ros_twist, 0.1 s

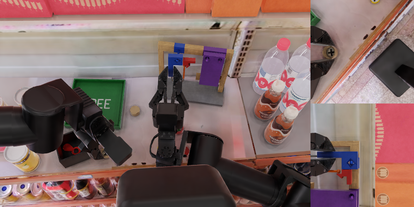R 496 -10 141, 100 -5 0, -5 -100 0, 14. L 312 178 22, 0 -1 -100, -71 71 0, 29. Camera 1 -2 852, 49 4 -87, 2 -100 -4

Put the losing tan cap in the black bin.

right_twist: {linear: {x: 0.031, y: -0.008, z: -0.008}, angular: {x: 0.03, y: 0.03, z: -0.01}}
right_gripper: {position: 0.000}
left_twist: {linear: {x: 0.000, y: 0.000, z: 0.000}, angular: {x: 0.00, y: 0.00, z: 0.00}}
left_gripper: {position: 0.016}
